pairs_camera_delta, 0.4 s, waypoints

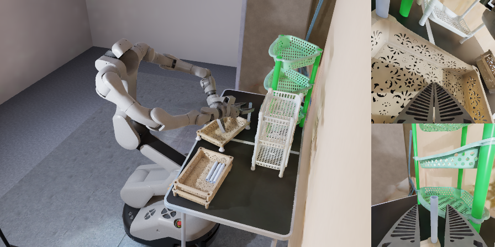R 388 -102 2078, 82 -16 55, 55 47 -69, 63. L 239 46 2117, 27 94 -22, -46 -7 -88, 0. Camera 1253, 0 -83 -56

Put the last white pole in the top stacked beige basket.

R: position x=+6 y=+1 z=+1 rotation rx=-0.1 ry=+0.4 rz=+0.4 grip=+1 | L: position x=-3 y=+4 z=+10 rotation rx=+1.1 ry=-0.6 rz=+0.4
